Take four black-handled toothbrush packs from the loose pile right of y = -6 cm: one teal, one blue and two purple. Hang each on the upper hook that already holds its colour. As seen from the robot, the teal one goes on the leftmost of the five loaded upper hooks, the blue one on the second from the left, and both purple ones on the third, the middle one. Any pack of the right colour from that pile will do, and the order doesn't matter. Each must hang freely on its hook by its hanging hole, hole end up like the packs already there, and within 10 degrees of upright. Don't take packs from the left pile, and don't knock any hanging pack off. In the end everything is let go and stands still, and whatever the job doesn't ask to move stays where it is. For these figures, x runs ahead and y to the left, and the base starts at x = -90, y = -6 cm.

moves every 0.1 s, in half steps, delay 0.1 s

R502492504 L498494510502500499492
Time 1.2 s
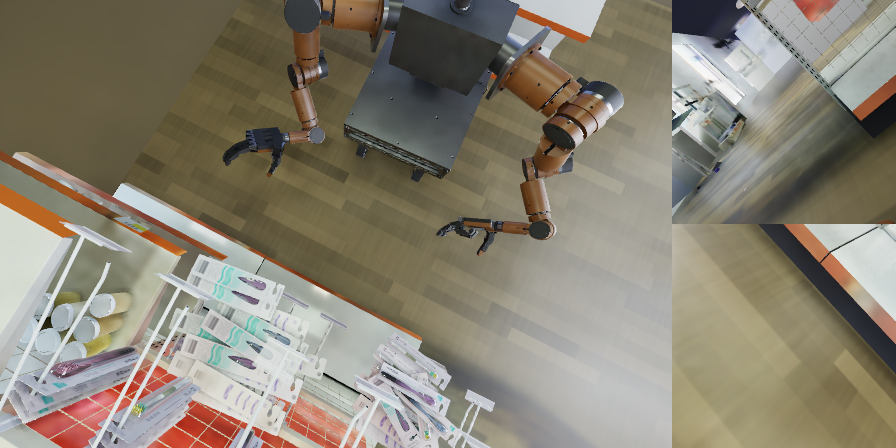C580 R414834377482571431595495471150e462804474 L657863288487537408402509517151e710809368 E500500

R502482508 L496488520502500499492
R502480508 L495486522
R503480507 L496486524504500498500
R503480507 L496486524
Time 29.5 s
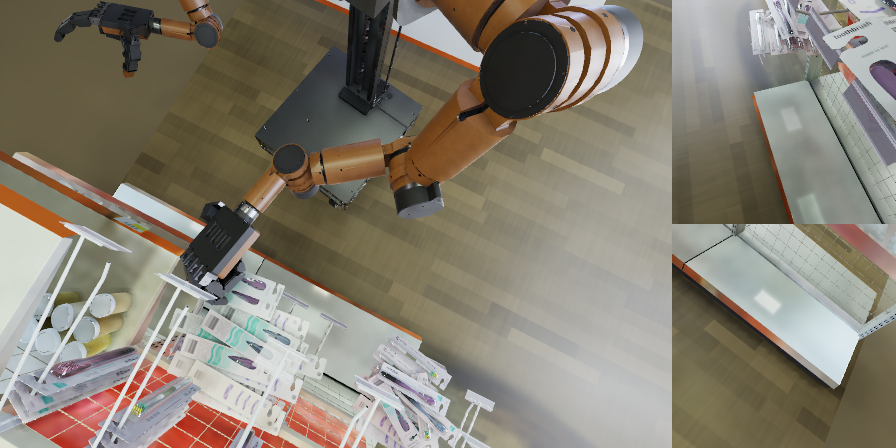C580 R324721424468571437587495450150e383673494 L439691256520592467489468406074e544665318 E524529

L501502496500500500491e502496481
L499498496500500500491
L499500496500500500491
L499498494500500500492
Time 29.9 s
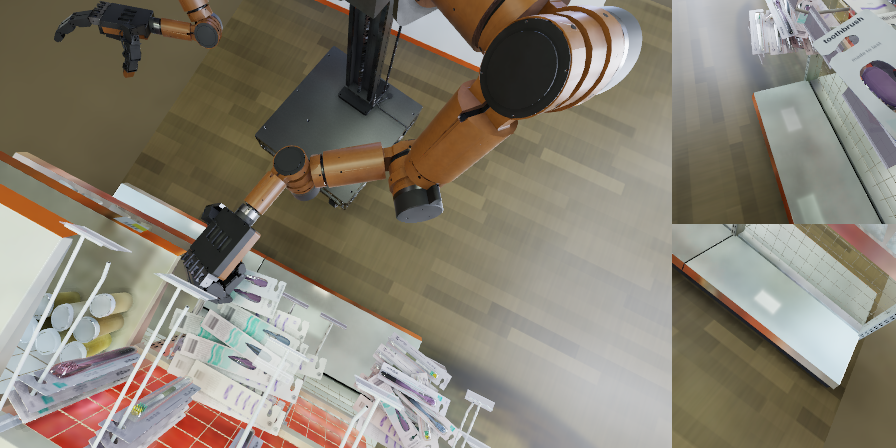C580 R324721424468571437587495450150e383673494 L439692255520592467489468406061e544664315 E524529

L499498496500500500486
L500500500500500500488
hold
hold
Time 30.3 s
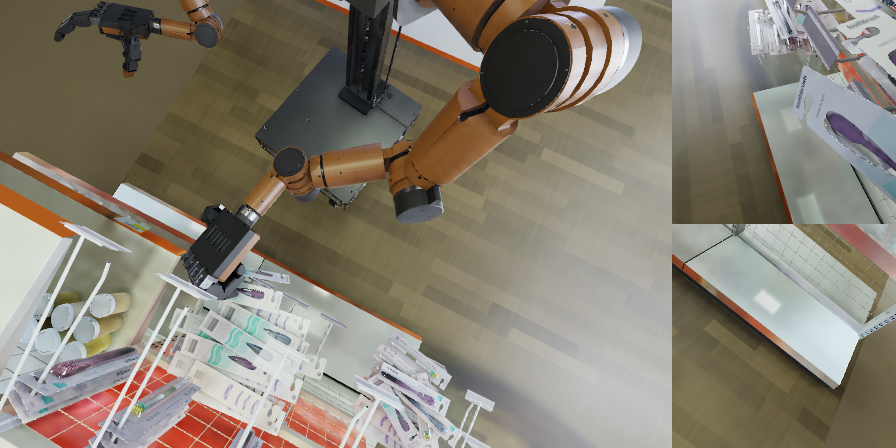C580 R324721424468571437587495450150e383673494 L439692255520592467489468406043e544664315 E524529

hold
L500490500
L500482500
L501478504
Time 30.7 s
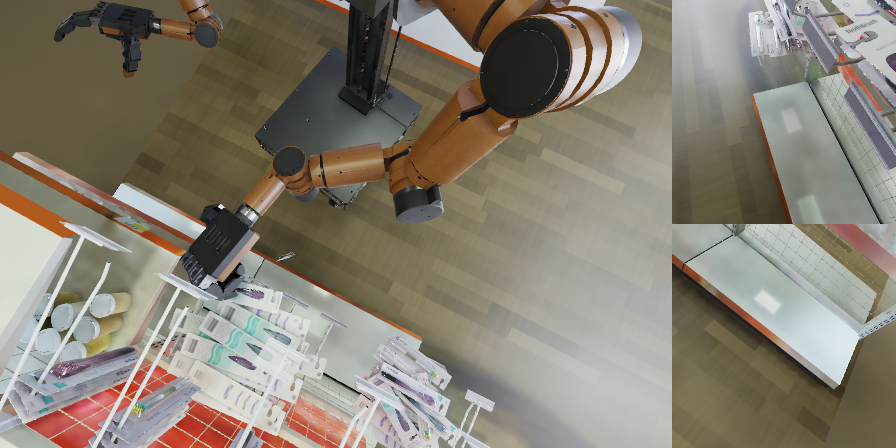C580 R324721424468571437587495450150e383673494 L439691255520592466489468406044e544664315 E524529

L501474506e501498494
L501482506e500496490
L499480506
L501474506
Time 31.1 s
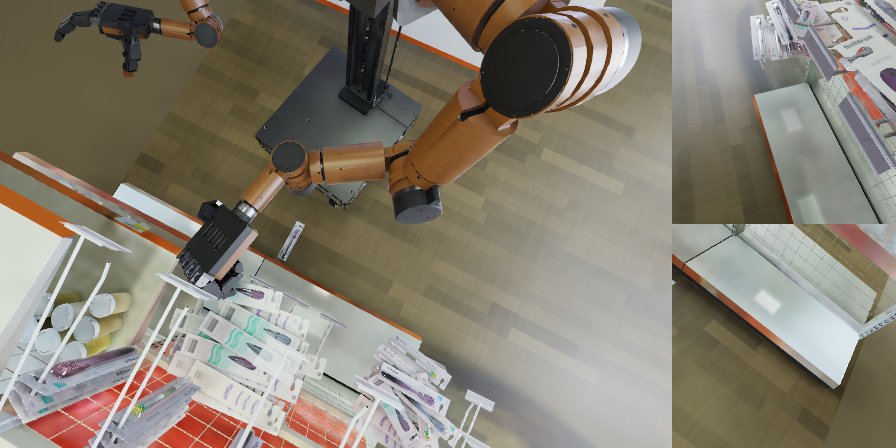C580 R324721424468571437587495450150e383673494 L439686256520592466489468406044e544664315 E524529

L501480506
L501480506
L503476505
L501480506e500496490
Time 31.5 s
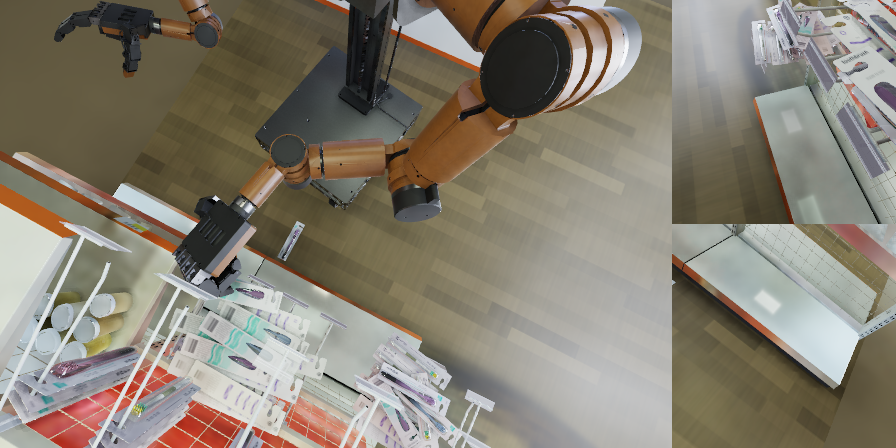C580 R324721424468571437587495450150e383673494 L440681257520592466489468406044e544664316 E524529

L501492504e499496488
L498496500
hold
hold
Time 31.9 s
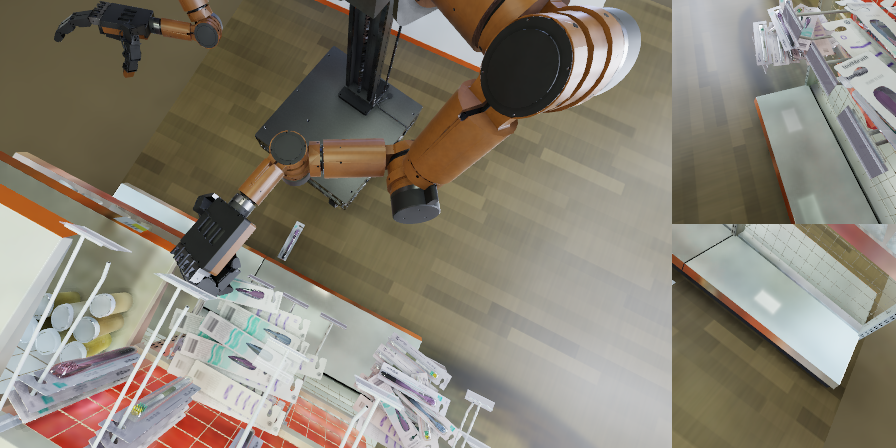C580 R324721424468571437587495450150e383673494 L440680257520592467489468406044e543664315 E524529

hold
L494504493503498497531
L486510485509494494531
L487506489507496496509
L487504491505496495500
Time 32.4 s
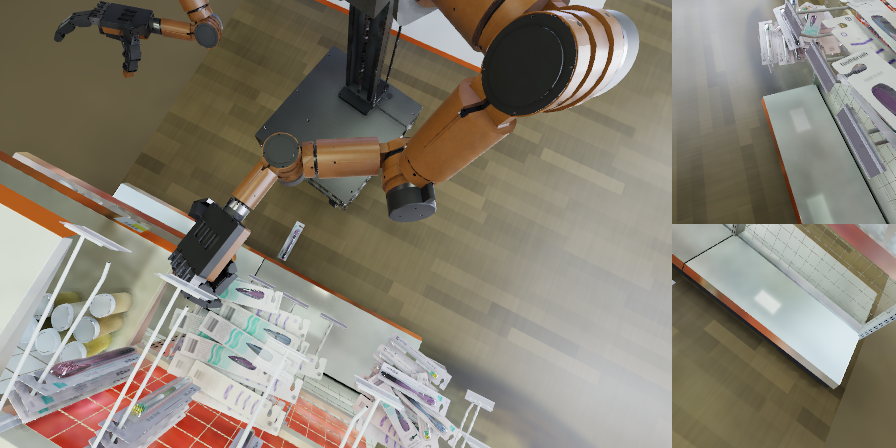C580 R324721424468571437587495450150e383673494 L438681256523593470491472404074e540661315 E524529

L486510485506494492500
L487506491505496497500e476478485
L489506490505496497500e477476481
L486506485507496494500
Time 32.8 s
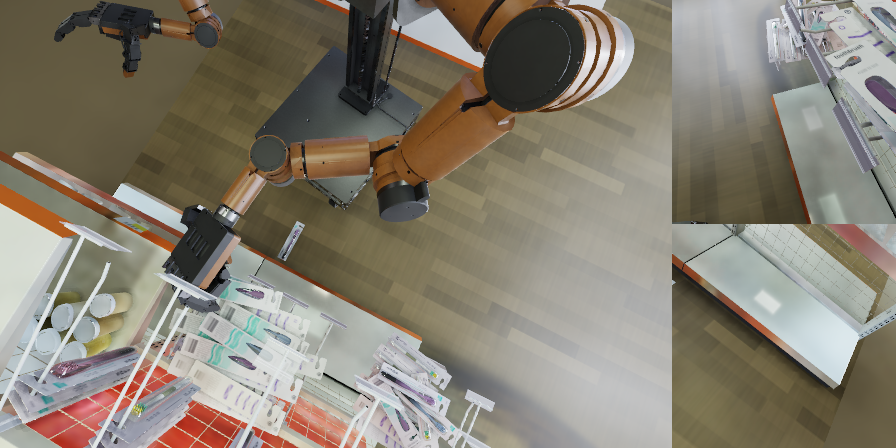C580 R324721424468571437587495450150e383673494 L436683253528593476493477403074e534657314 E524529

L487504489505496495500
L489506490505496495500
L491508490505496495500
L492508492503496497500
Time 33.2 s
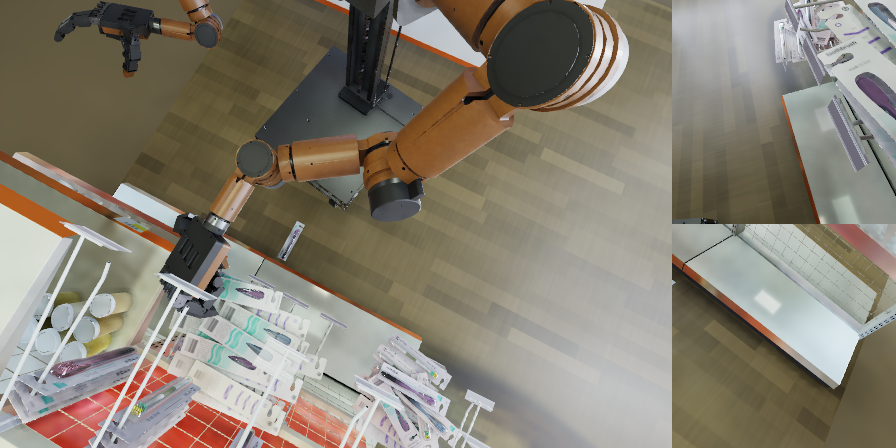C580 R324721424468571437587495450150e383673494 L433685251533592480495481402074e529653313 E524529

L497510495e492486485
L501510496e502494481
L503508495
L503506497
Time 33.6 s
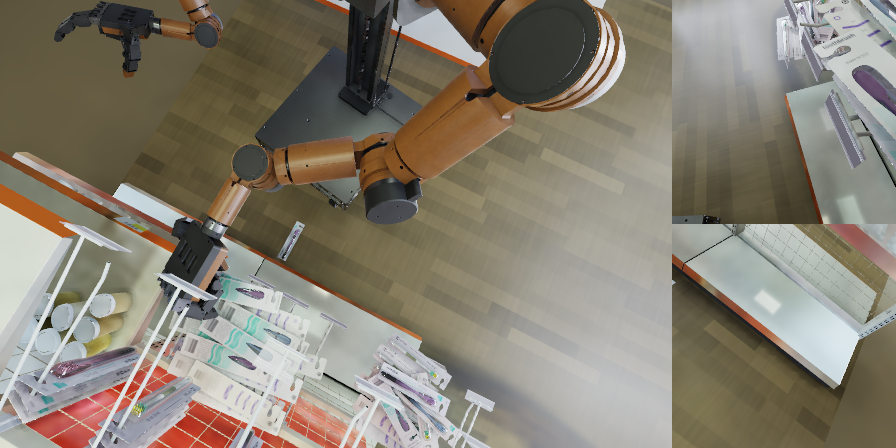C580 R324721424468571437587495450150e383673494 L433687249534592482496482402074e527650312 E524529

L504506499
L504506499
L504508499
L502506500
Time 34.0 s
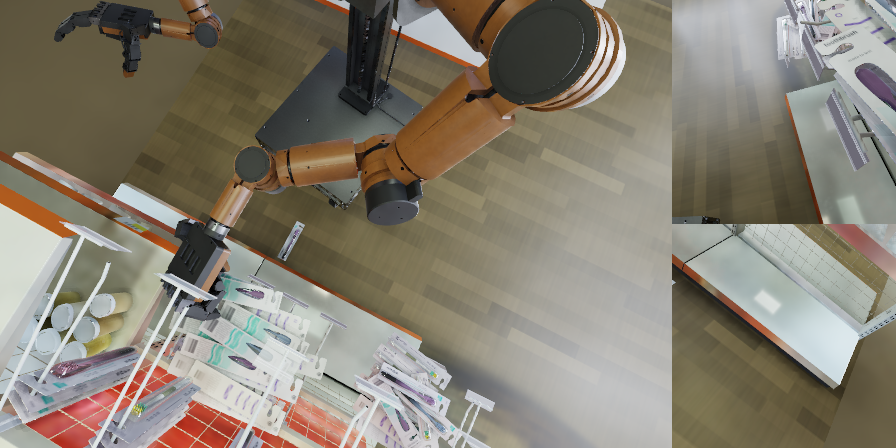C580 R324721424468571437587495450150e383673494 L433689249534592482496482402074e528651311 E524529

L501504498e501494487
L501504498e501494485
L501502498
L502504500
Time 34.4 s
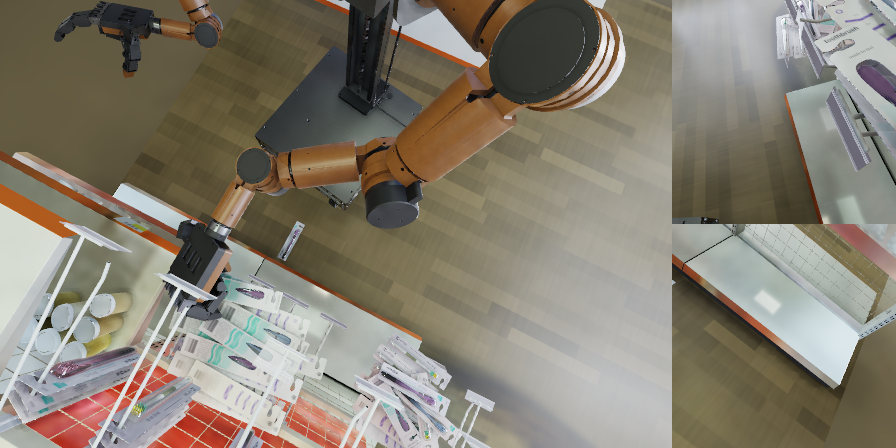C580 R324721424468571437587495450150e383673494 L434690249534592482496482402074e528651309 E524529

L502504500
hold
L502502500
L502504500
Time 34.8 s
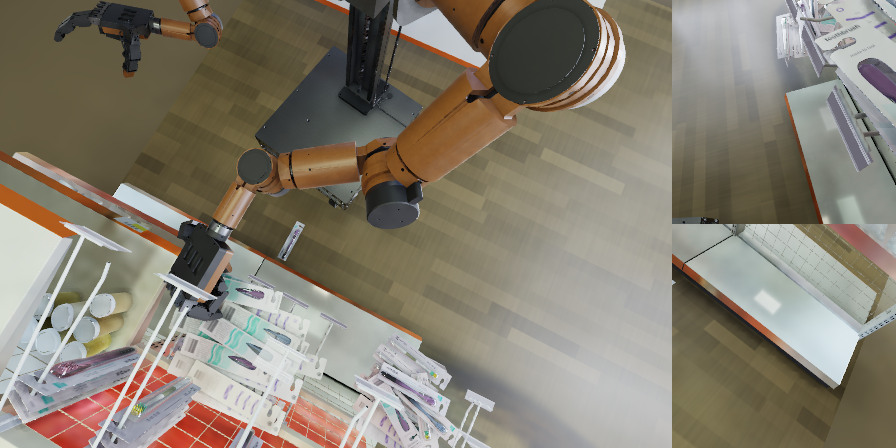C580 R324721424468571437587495450150e383673494 L434691249534592482496482402074e529651309 E524529

L502504500
L502504500
L501502498500500500491
L499500496500500500491e497492488
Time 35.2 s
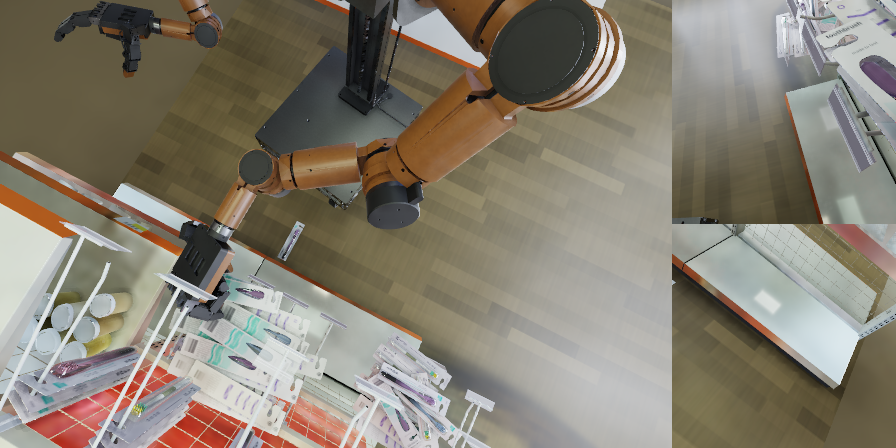C580 R324721424468571437587495450150e383673494 L434692249534592482496482402070e529651309 E524529

L499500494500500500492e497490486
L499496494500500500492
L500498498500500500485
L500500500500500500487
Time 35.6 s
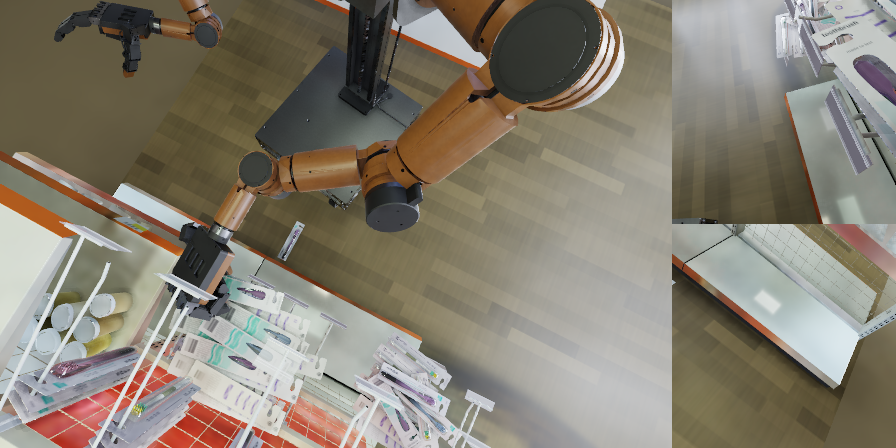C580 R324721424468571437587495450150e383673494 L434692248534592482496482402051e529650307 E524529

hold
hold
hold
hold
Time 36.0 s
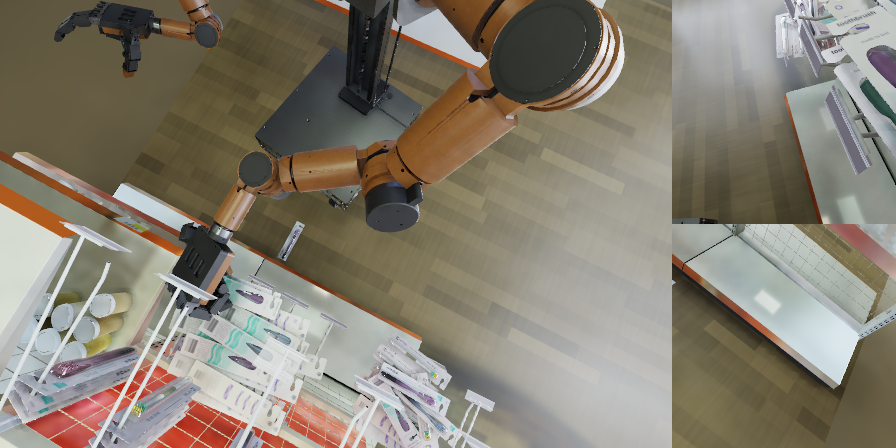C580 R324721424468571437587495450150e383673494 L434692248534592482496482402043e529650307 E524529

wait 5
L500490500
L500482500
L500476502
L501474506
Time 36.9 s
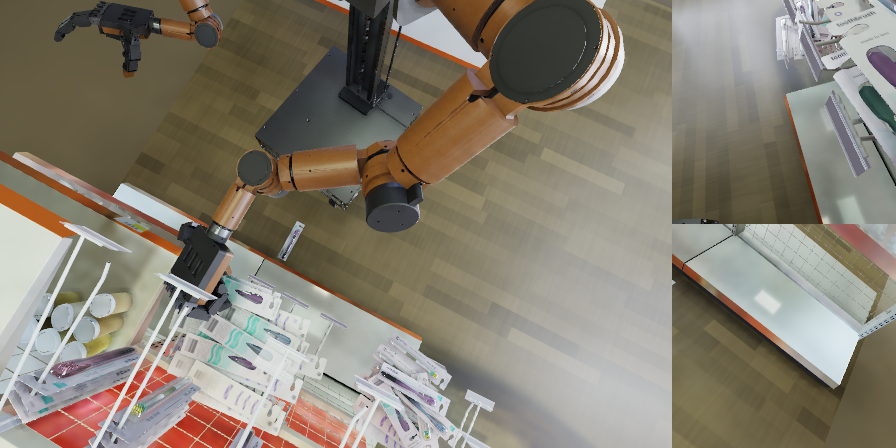C580 R324721424468571437587495450150e383673494 L434689248534592482496482402043e529650307 E524529

L501482506
L501480506
L501476506
L499480506
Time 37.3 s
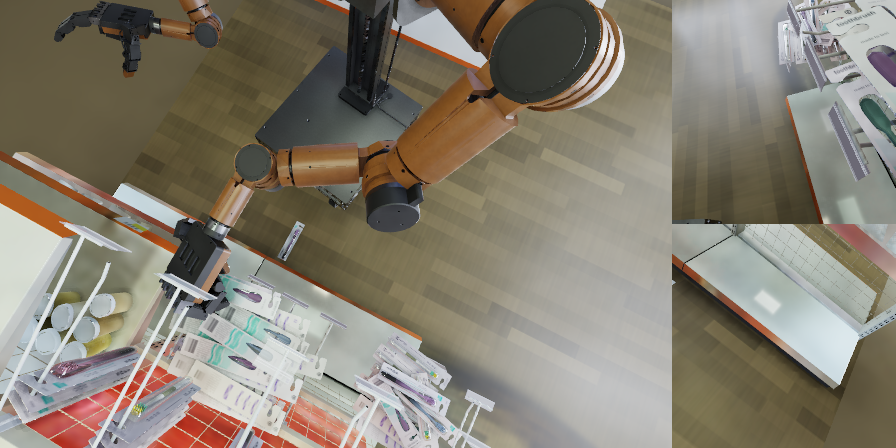C580 R324721424468571437587495450150e383673494 L435685249534592482496482402043e529650307 E524529

L499480506
L502474508
L501478506e498492490
L499492502e497492488
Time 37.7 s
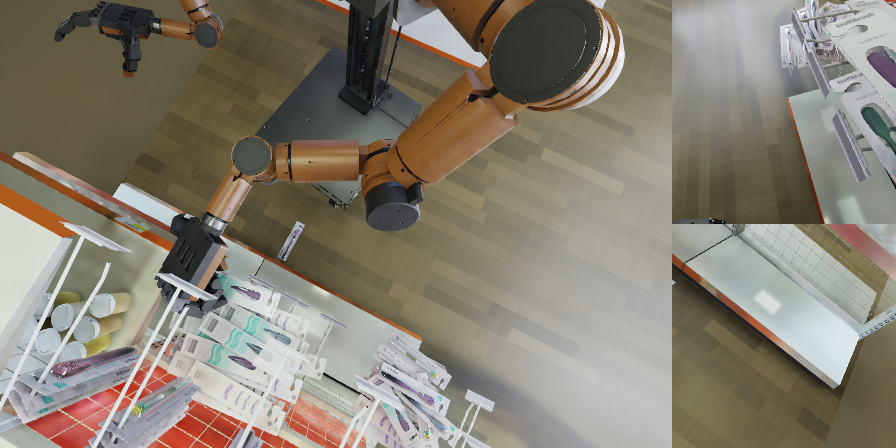C580 R324721424468571437587495450150e383673494 L435680250534592482496482402043e529650308 E524529

L498496499
hold
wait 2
L500508498
L499518496
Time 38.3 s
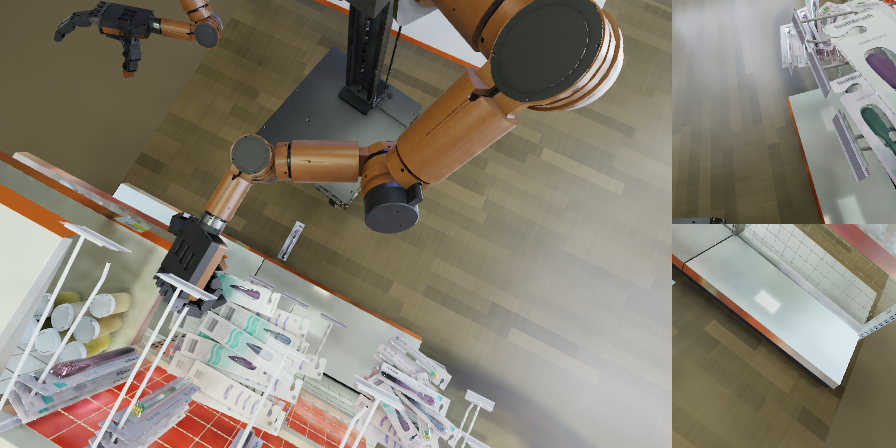C580 R324721424468571437587495450150e383673494 L435680250534592482496482402043e528649306 E524529

L501518494
L501516494
L499514496
L499514496
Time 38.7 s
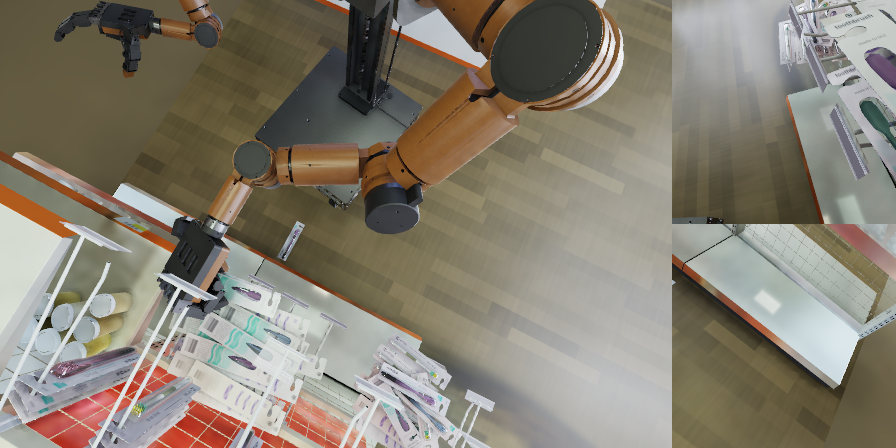C580 R324721424468571437587495450150e383673494 L435684249534592482496482402043e529650306 E524529

L499512496
L500506498
L500504498
L500508498
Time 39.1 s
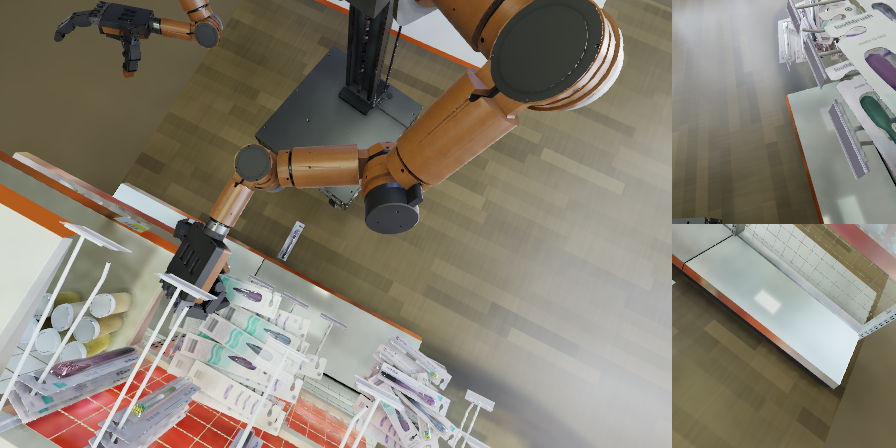C580 R324721424468571437587495450150e383673494 L435686249534592482496482402043e529650306 E524529

L500508498
L501508496e496492493
L501506496e496490491
L500504498
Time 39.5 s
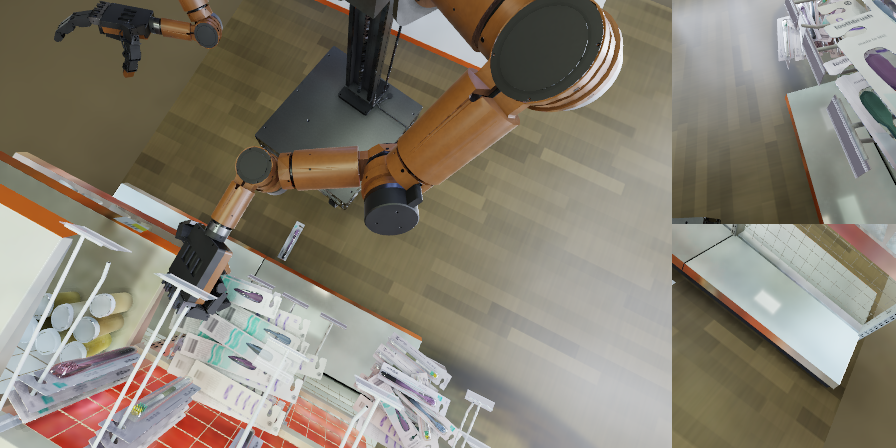C580 R324721424468571437587495450150e383673494 L434688248534592482496482402043e529649305 E524529

L500504498500500498500
hold
L498502500
L498504500
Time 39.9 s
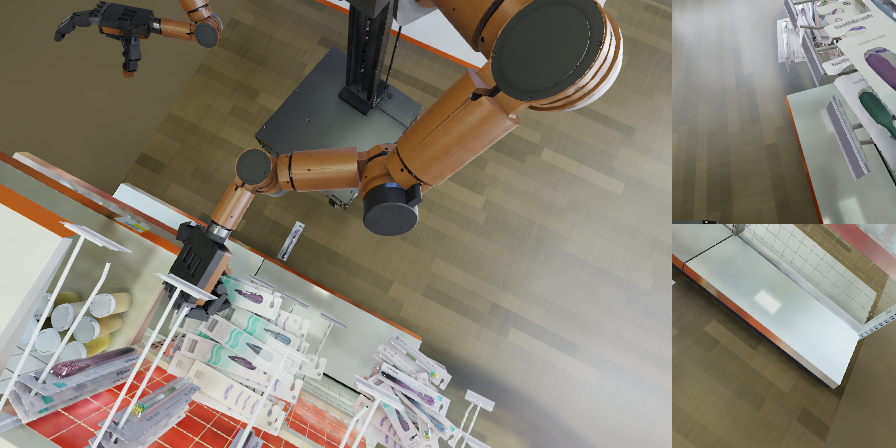C580 R324721424468571437587495450150e383673494 L435689248535592482496482402043e529649305 E524529

L500504500
L500504500
L500504500
L500502500
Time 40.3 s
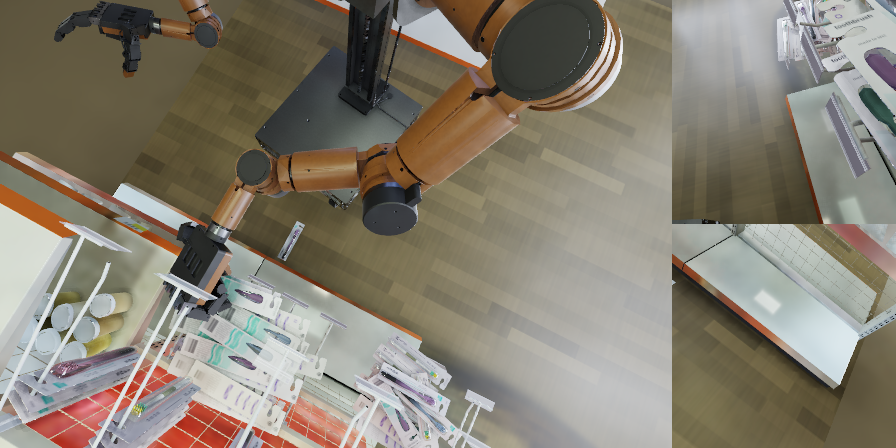C580 R324721424468571437587495450150e383673494 L434690248535592482496482402043e528649305 E524529

hold
L500502500
L500504500
L500504500
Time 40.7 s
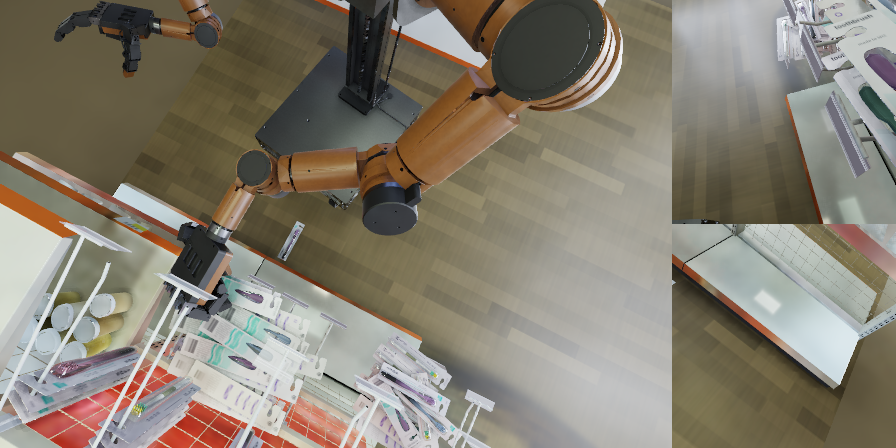C580 R324721424468571437587495450150e383673494 L434690248535592482496482402043e528649305 E524529

L500504500
L500504500
hold
L500502500500500500523
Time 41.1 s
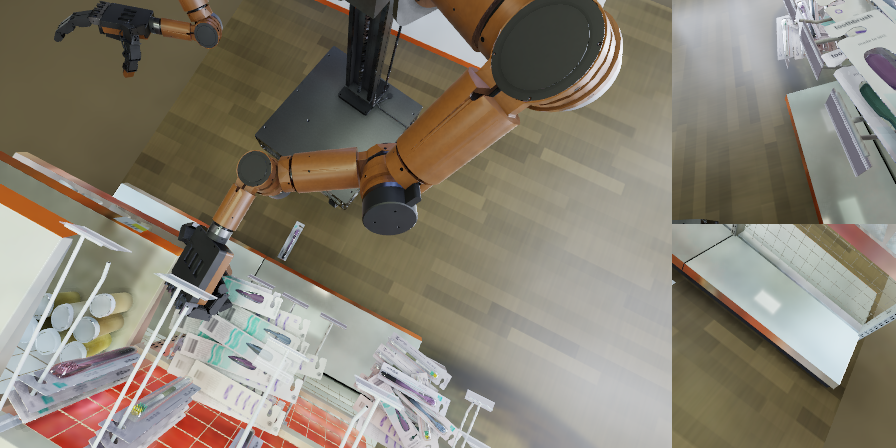C580 R324721424468571437587495450150e383673494 L434691248535592482496482402043e528649305 E524529

L500500500500500500523
L500500500500500500507
hold
hold
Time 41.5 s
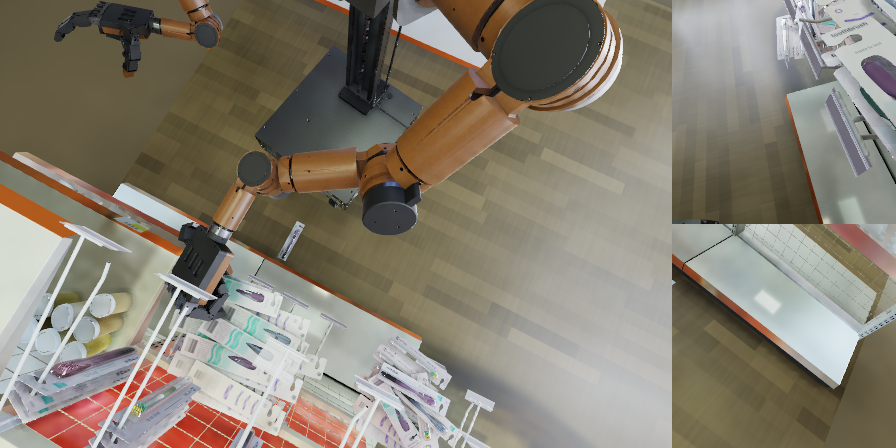C580 R324721424468571437587495450150e383673494 L434691248535592482496482402066e529649305 E524529

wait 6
L502502500
L502502500500500500491
L500500500500500500491
hold
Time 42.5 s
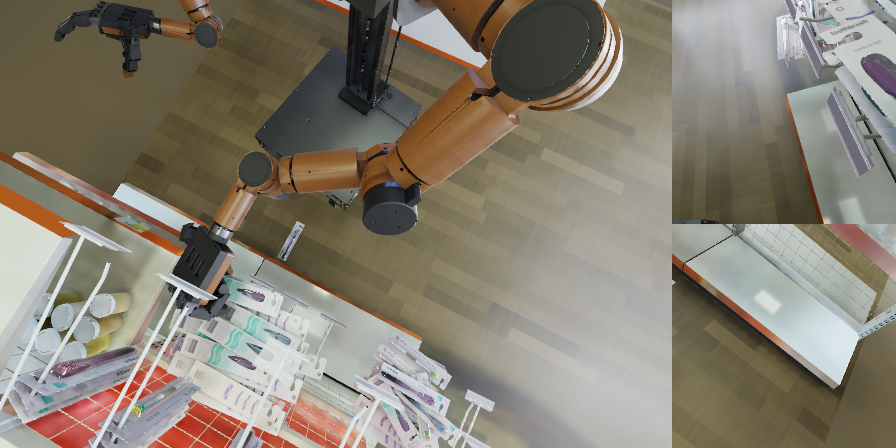C580 R324721424468571437587495450150e383673494 L435692248535592482496482402057e529649305 E524529

hold
hold
hold
L500498500500500500487
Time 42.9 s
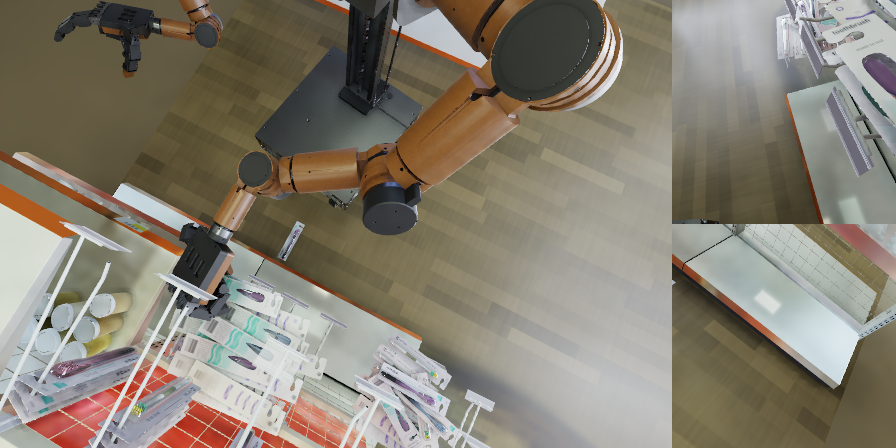C580 R324721424468571437587495450150e383673494 L435692248535592482496482402056e529649305 E524529

L500498500500500500487
hold
hold
hold
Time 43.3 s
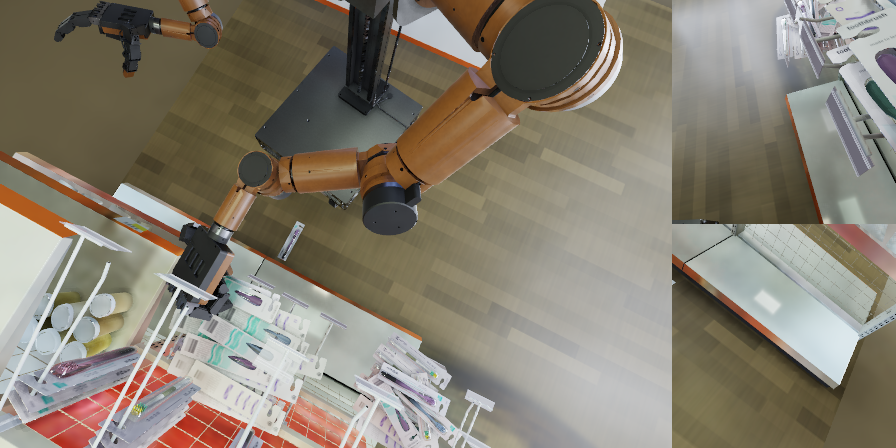C580 R324721424468571437587495450150e383673494 L435692248535592482496482402044e529649305 E524529

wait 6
L500492500
L500484500
L500478502
L501474506
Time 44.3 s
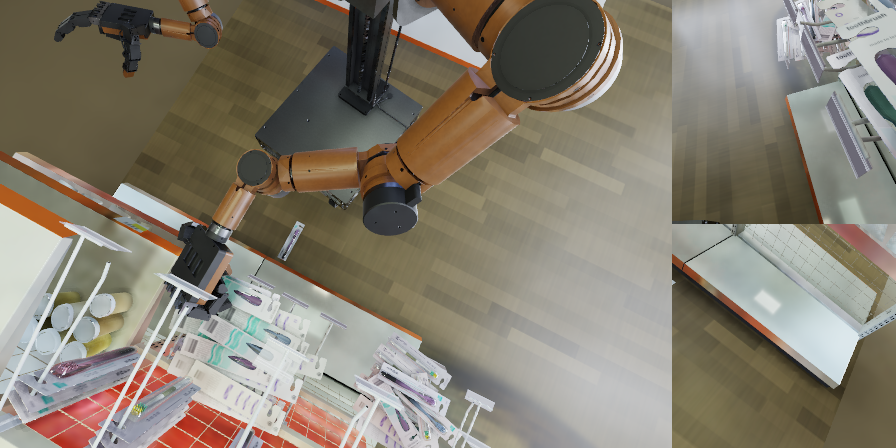C580 R324721424468571437587495450150e383673494 L435690248535592482496482402044e529649305 E524529

L501480506
L501480506
L501476506
L501480504
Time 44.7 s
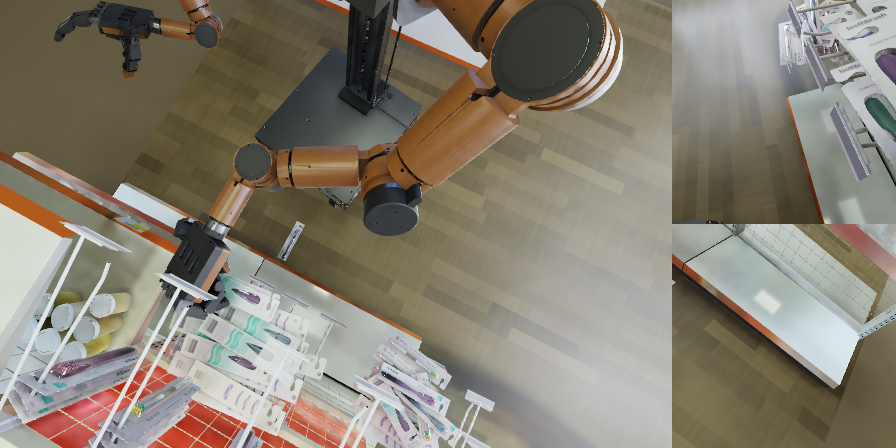C580 R324721424468571437587495450150e383673494 L435685249535592482496482402044e529649305 E524529

L501480506
L502476508
L501480506
L500490502
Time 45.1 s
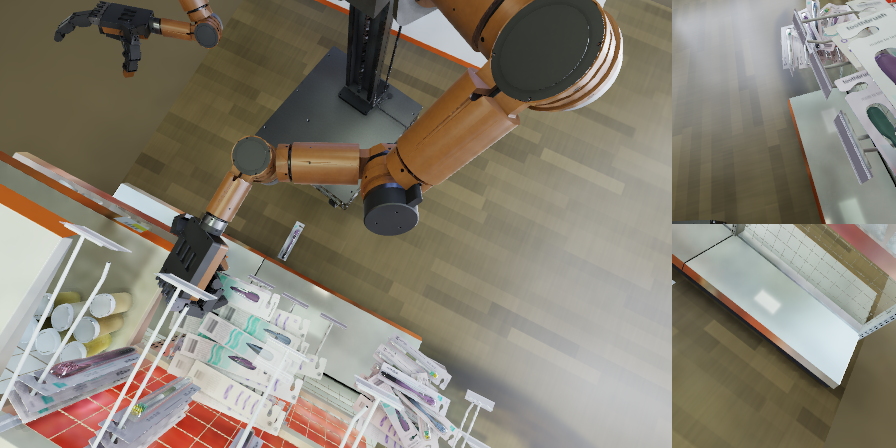C580 R324721424468571437587495450150e383673494 L435680250535592482496482402044e529649305 E524529

hold
hold
hold
L498500500e500500502
L496504501500506500500e505508505
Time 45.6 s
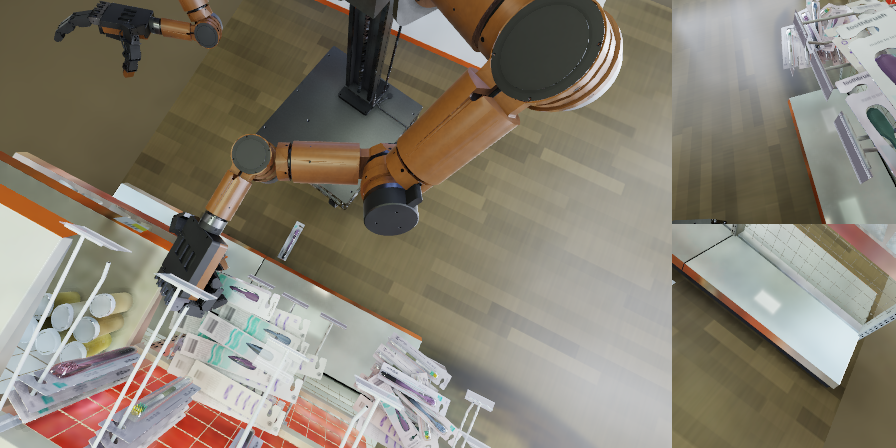C580 R324721424468571437587495450150e383673494 L435680251535592482496482402044e529649305 E524529

L494508501500514498500e516520508
L496512499500516498500e522526513
L496510493498518499500e527532516
L504506483491520498500e535538518
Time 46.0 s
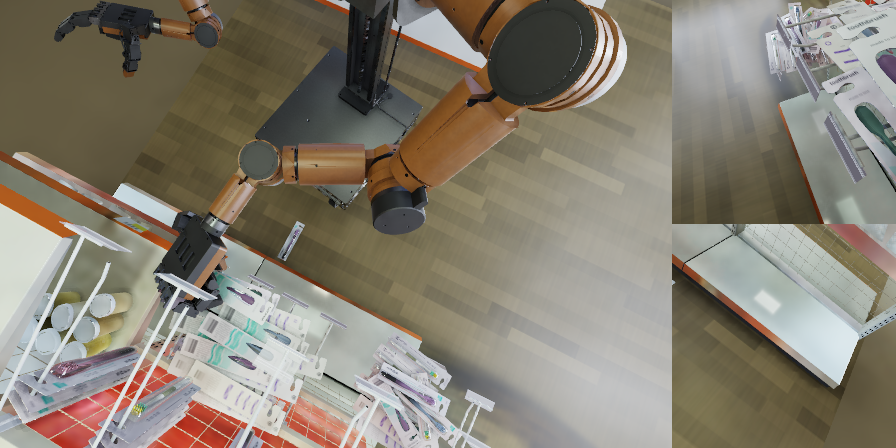C580 R324721424468571437587495450150e383673494 L434681250533591477485481403044e533654307 E524529

L516498471485520499500e544542520
L528490456479520499500e549544525
L543482442472516496500e552544526
L560474434468512496500e554540526
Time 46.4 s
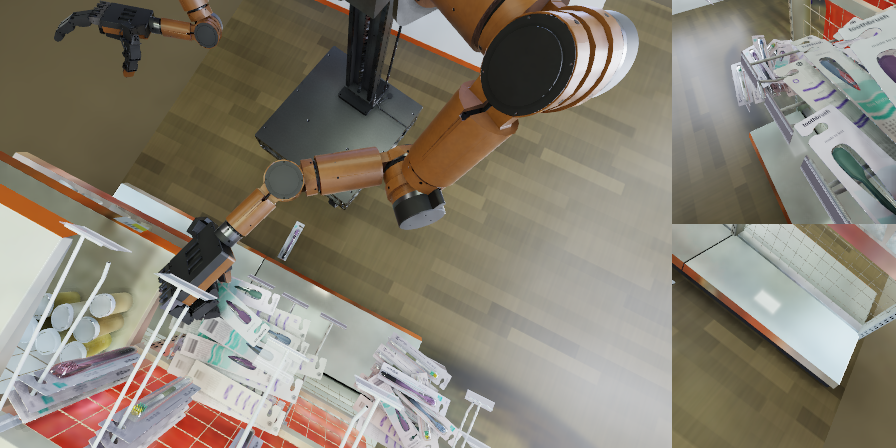C580 R324721424468571437587495450150e383673494 L437678243529586459469468411044e542663312 E524529

L575466430463512493500e560538526
L588462431458508488500e560534526
L594456438455506484500e558530527
L590456449454504482500e556524525
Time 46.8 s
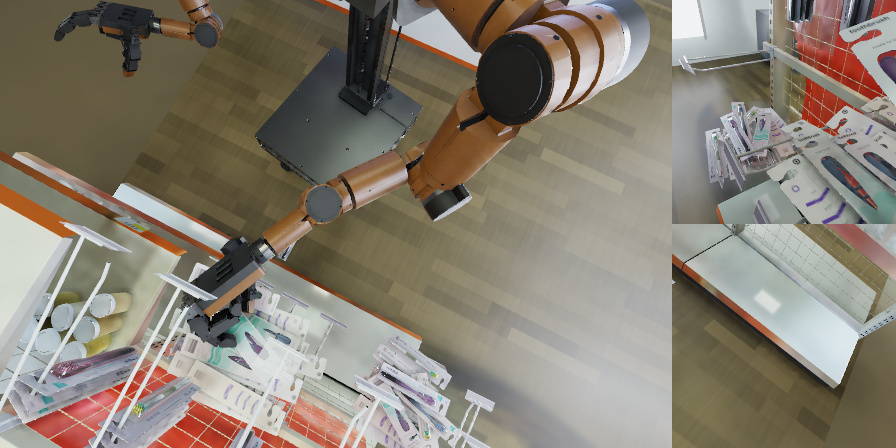C580 R324721424468571437587495450150e383673494 L453669228531566432459444428044e554671317 E524529

L585458462459504483500e551520522
L578462473462502480500e555516507
L562468483467502481500e543512508
L543480491478502487500e531506509
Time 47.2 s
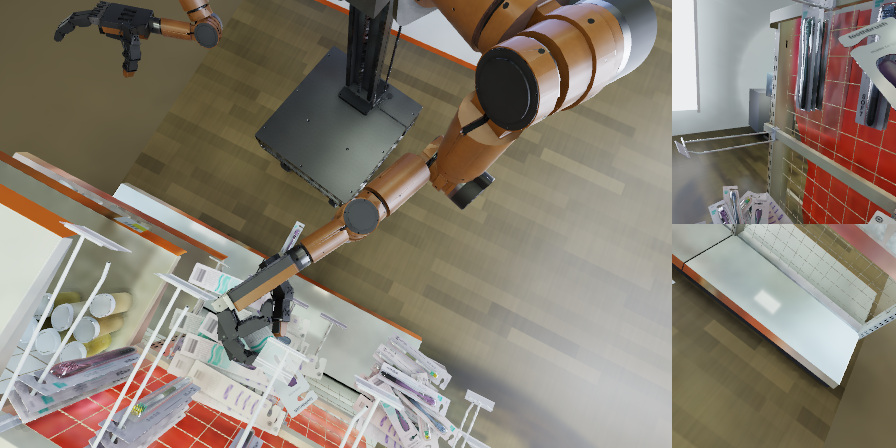C580 R324721424468571437587495450150e383673494 L471659220535536414448431449044e564675322 E524529

L526488496488500493500e517504504
L510496498e505500503
hold
hold
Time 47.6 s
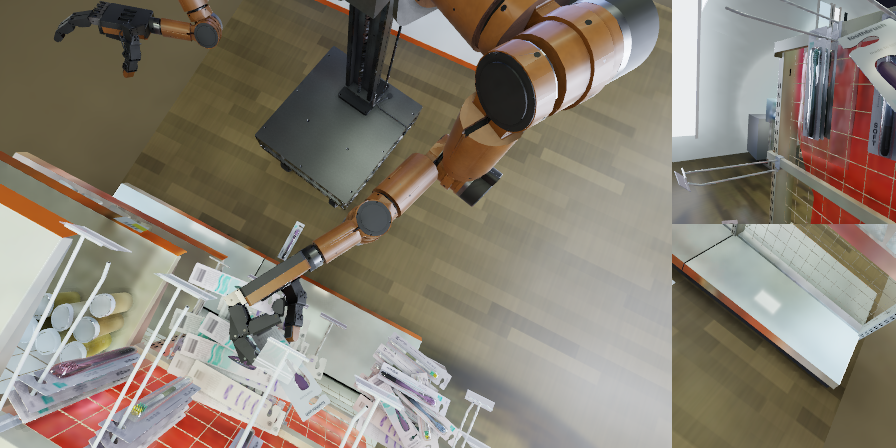C580 R324721424468571437587495450150e383673494 L476656219537527411445430455044e568676323 E524529

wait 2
L501504498497504497500e512500489
L501514496491512488500e533502475
L503524495480520478500e554502460
L509530496472530472500e579498444
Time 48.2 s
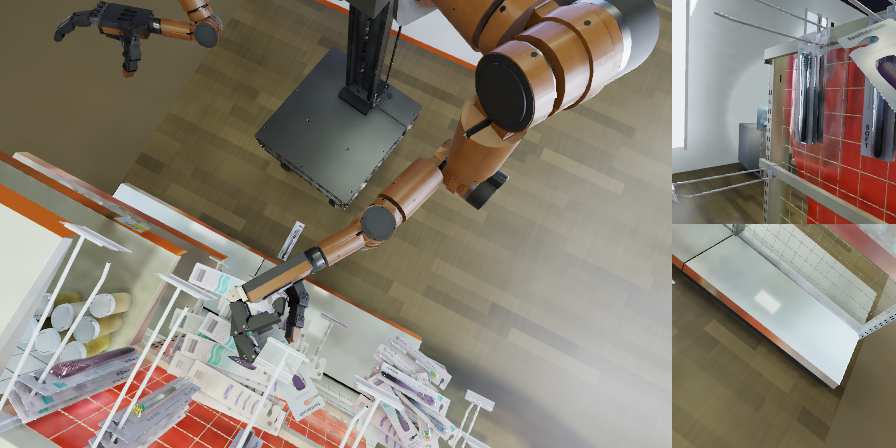C580 R324721424468571437587495450150e383673494 L476658219532520407437431464044e574676319 E524529

L513534501468538469500e594490432
L518528508461542468500e601478424
L524520521460546471500e606464418
L530508530461548477500e598452420
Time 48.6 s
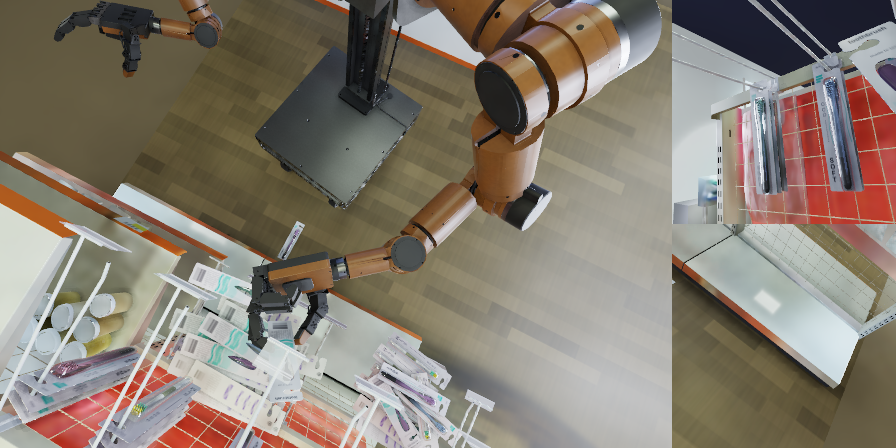C580 R324721424468571437587495450150e383673494 L478664221503488401418443504044e593673304 E524529

L533498535467546483500e585444426
L532488537470542489500e572440431
L528484540475538492500e554444442
L524484531482528494500e537456458
